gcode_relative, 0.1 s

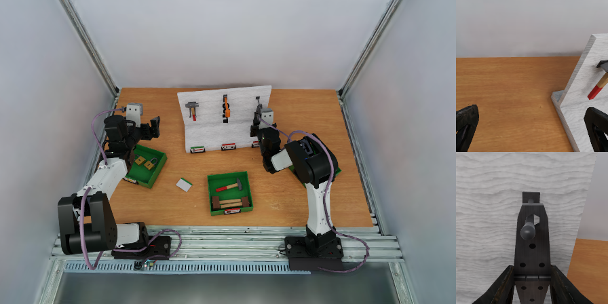R 507 -129 127, 99 13 -3, 13 -99 1, 30. L 415 306 213, 92 -17 -35, -15 -99 9, 92. Camera -156 5 951, 50 0 -86, 0 -100 1

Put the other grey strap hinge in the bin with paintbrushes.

T1 G91 G1 X-9.6 Y-1.6 Z4.5 A0.0 B1.4 C-0.1 S0.4
